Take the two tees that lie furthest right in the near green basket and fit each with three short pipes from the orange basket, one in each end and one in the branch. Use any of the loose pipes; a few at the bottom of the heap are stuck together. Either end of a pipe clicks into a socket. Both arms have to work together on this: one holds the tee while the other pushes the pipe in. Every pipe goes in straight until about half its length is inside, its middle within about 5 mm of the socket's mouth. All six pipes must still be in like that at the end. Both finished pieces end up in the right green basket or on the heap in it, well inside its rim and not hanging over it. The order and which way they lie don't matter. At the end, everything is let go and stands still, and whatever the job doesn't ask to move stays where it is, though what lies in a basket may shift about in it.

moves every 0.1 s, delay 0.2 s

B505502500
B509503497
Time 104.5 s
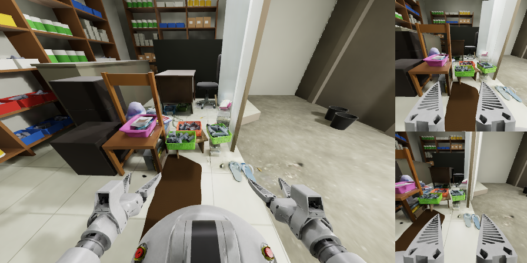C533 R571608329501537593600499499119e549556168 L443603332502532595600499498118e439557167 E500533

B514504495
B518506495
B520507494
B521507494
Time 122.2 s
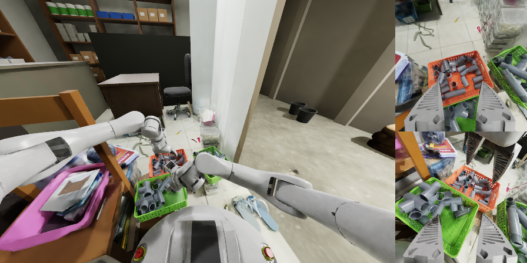C533 R464656355469582547565482574109e563594291 L446646395499592539600500503109e397540302 E500533

R487520494501498493492 L503519505503518504492
R485523491501498492500e463507484 L503518505503518504500
R485525490501498492500e467502489 L502517505503519504500
R486526496500498495500 L502516505504518503500
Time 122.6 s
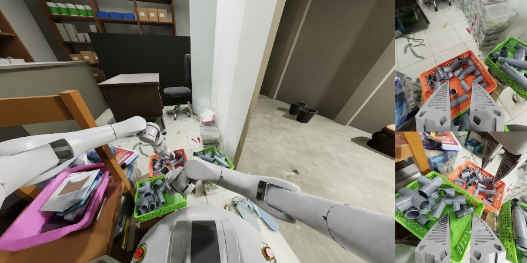C533 R461662354473583548562477575066e556595289 L448651399504590543598504483066e398541302 E500533

R488524504500499497500 L501515505504518503500
R494511508 L501513507504518504500
R497502504 L503511508504517504500
R499499502 L503510510505517503500
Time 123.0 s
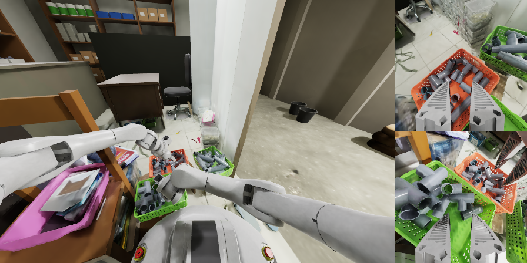C533 R456673352479585548559471576066e546595287 L449660401513588546589510455066e398542302 E500533

L504511510505518502500
L504512510505518503500
L504511511505517503500
L507513511505518503500
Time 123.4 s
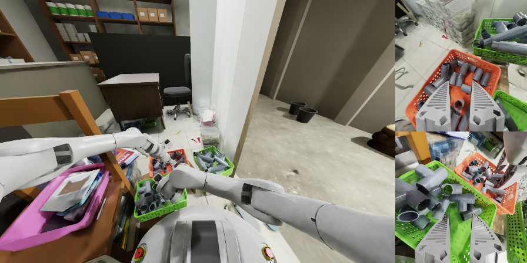C533 R455673353479585548559471576066e545595287 L450665404521586546574517435066e400543303 E500533

L506513512505517503500e510513505
L505508508503510501500e506510502
L505511503501505500500
L504512504501505501500
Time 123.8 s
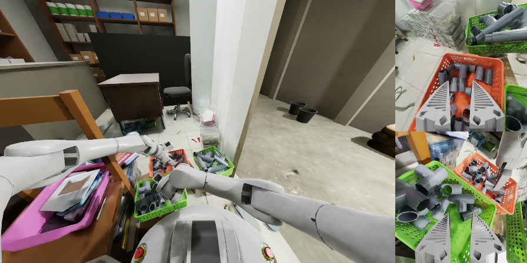C533 R455673353479585548559471576066e545595287 L451669408529584546557524421066e403545306 E500533

L505511504501505501500
L505509503501503501500
L504508502501503501500
L503508502501503501500
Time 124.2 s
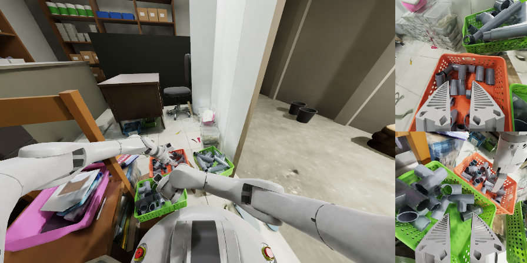C533 R455673353479585548559471576066e545595287 L453673410531583546552525418066e406548307 E500533

L502507502
L503507502500502501500
L503507501500503501500
L502505501
